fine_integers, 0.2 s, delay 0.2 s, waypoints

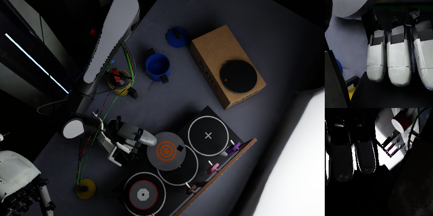R 320 -285 201, 34 5 -94, -93 -14 -34, 90, tips 39 129 71, 43 9 79, 22 74 7, 36 73 -8, 46 74 -26. L 453 -1 90, 61 80 1, 2 -1 -100, 38, tips 47 -101 66, 47 -36 70, 24 -71 8, 36 -69 -6, 50 -67 -21. Camera 542 -80 833, -16 23 -96, 82 58 0
32010,-28473,20120,-21718,18625,-3294,9030,3935,12933,7148,4263,936,7852,2219,7449,710,3582,7330,-807,4559,7375,-2558,45304,-81,9005,-15099,4948,-5245,3819,4665,-10053,6649,4670,-3568,7007,2374,-7087,781,3639,-6940,-611,4980,-6669,-2083

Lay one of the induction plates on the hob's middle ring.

32020,-28461,20132,-21739,18643,-3140,9499,3941,12912,7150,4277,983,7853,2219,7449,710,3582,7330,-807,4559,7375,-2558,42556,977,10640,-16009,5642,-5796,6983,4592,-10992,6778,4601,-2556,7188,2376,-7087,783,3639,-6940,-611,4976,-6668,-2086
